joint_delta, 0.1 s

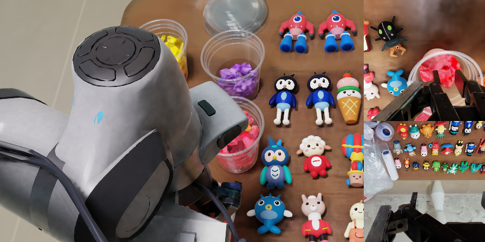R joints -2 -64 -8 -160 -5 126 -6, 346 -365 401, 48 -2 -88, 0 100 -2, 88. L joints -12 -14 -20 -171 -10 158 -21, 277 154 75, 1 2 -100, 4 100 2, 28. Camera 9 -16 754, 50 25 -83, 14 -97 -21

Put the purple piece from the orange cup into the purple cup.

L495509507514479495510507
